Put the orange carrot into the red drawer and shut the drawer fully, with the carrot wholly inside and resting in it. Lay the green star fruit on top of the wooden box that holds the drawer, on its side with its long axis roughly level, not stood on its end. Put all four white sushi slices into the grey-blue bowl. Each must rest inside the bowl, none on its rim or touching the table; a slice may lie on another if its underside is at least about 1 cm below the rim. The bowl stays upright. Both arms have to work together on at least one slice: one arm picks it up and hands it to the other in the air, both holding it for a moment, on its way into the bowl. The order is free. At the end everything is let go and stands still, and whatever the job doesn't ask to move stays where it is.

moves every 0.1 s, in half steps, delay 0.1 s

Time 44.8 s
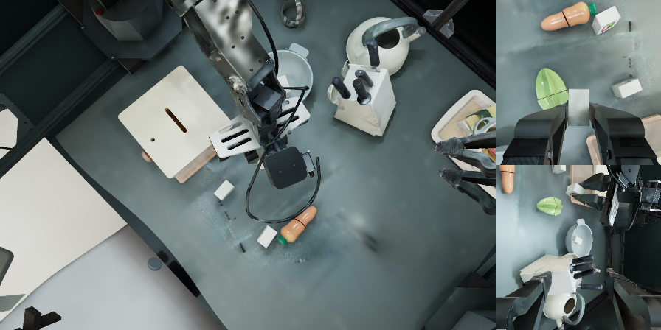C583 R561613268436564542454424547055 L506655275509594466590507543020

R489520486494494500500 L504498576503502506490
R489522483492494500500 L505496589503500506490
R489522483492494500500 L505500569503498506490
R490522484493494498500 L500502566503500509490
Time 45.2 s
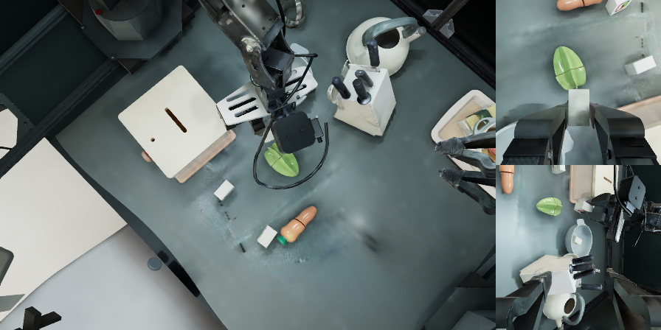C583 R561613268436564542455424547055 L508653287508594467590507542020

R489522483493494498500 L496504573503502509490
R490522484493494498500 L497504583503500509490
R489520486494494500500 L498504568504500507490
R489520486494494500500 L496506556503500509490
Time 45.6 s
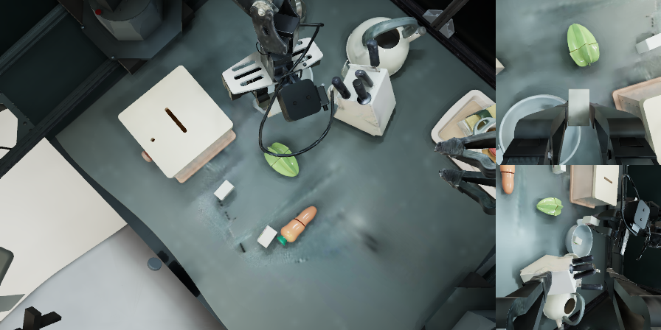C583 R561613267436564542454424547055 L509652299506595469591508541020

R490522484493494498500 L492508549503502509490
R490522484493494498500 L492510546501500507490
R490522484493494498500 L493508539501500507490
R489522483493494498500 L491510534501500507490
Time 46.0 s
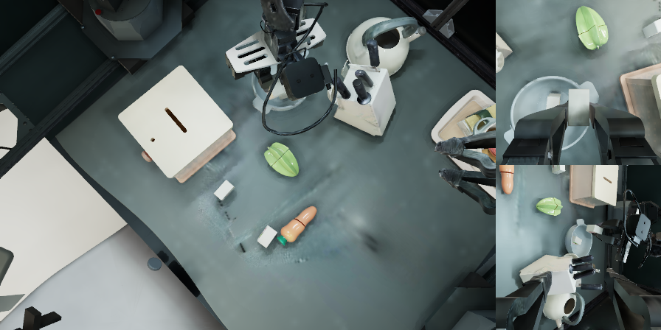C583 R561613268436564542455424547055 L510652306504595470591509540020

R489522486493494498500 L491508525
R488522484492494500500 L491514517
R489522483492494500500 L490520512
R489522483492494500500 L490524512
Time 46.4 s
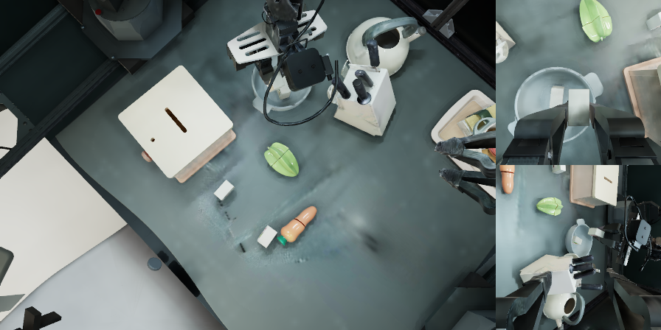C583 R561613268436564542454424547055 L510652309503595470591510540020

R489520486494494500500 L490526512
R490522484493494498500 L490526512
R490522484493494498500 L490522510501500507490
R490522484493494498500 L490520507501500507490
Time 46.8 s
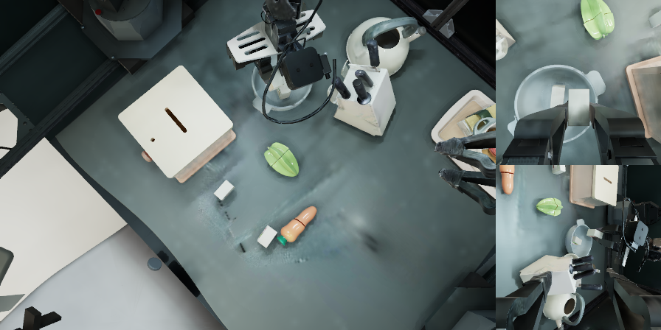C583 R561613267436564542455424547055 L510654310504595470591509540020

R489520486494494500500 L488518508501500507490
R489522483493494498500 L490518507501498507490
R490524484493494498500 L489516505501500507490
R490522484493494498500 L490516507501500507490
R490522484493494498500 L489516505500500506490
R490522484493494498500 L490516507501500507490
R489520486493494498500 L489516505501498507490
R489520486493494498500 L490516507501498507490
R489522486492494500500 L490516507501500507490
R488522484493494501500 L489516505501500507490
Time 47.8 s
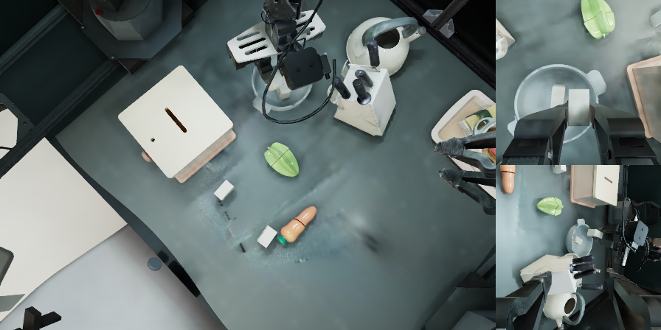C583 R561613267436565542454424547055 L510654310504595470591509540020

R489522486493494501500 L490516507501498507490
R489522483493494498500 L490516507501498507490
R490524484493494498500 L490516507501500507490
R490524484493494498500 L489516505501500507490
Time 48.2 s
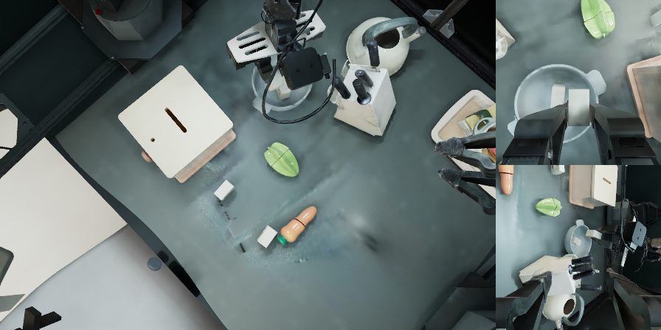C583 R560613267436564542455424547055 L510654310504595470591509540020

R490522484493494498500 L490516507501498507490
R489522483493494498500 L490516507501498507490
R490524484492494500500 L491514505500498506490
R490522484492494500500 L490516507501500507490
R490522484492494500500 L489516505501498507490
R489522486493494498500 L489516505501498507490
R489522486493494498500 L490516507501498507490
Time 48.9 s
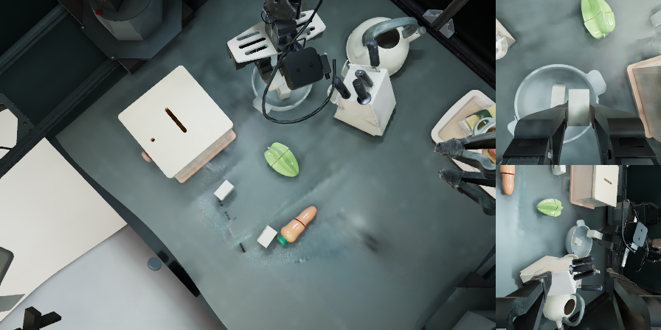C583 R560613267436564542454424547055 L510654310504595470591509540020

R492522486493496498500 L489516505501500507490
R490520487494494500500 L490516507501500507490
R489522486493494498500 L481534509501498510490
R489522486493494498500 L477554514501498513490
R489522483492494500500 L479566512503498511490
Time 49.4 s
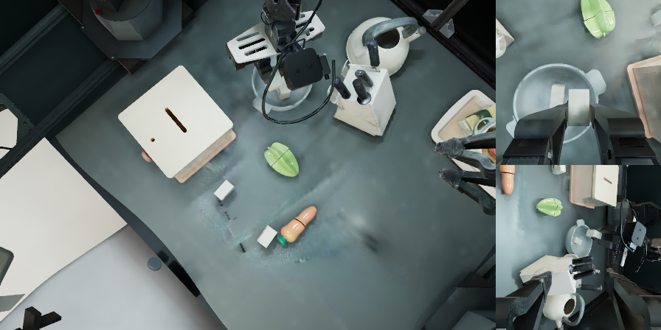C583 R560613267436564542454424547055 L510656310503595470591510540020

R489520486493494501500 L483568511501498510490
R490522484492494500500 L486560508500500508490
R489522486493494498500 L486554508500498508490
R490524484493494498500 L486538508501498507514
